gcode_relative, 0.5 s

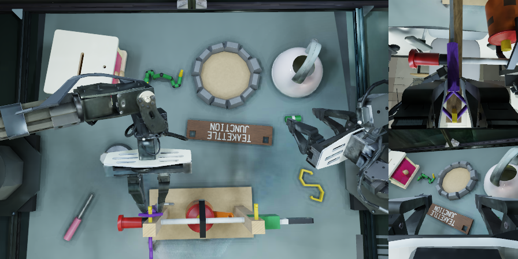R 104 -222 200, 64 52 -57, 34 -85 -40, 62. L -68 73 215, -86 -3 -52, 5 -100 -3, 15. Camera 2 -8 858, 12 0 -99, -1 -100 0

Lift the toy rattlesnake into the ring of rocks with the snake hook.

T2 G91 G1 X27.6 Y1.4 Z15.0 A0.0 B0.0 C0.0 S0.0
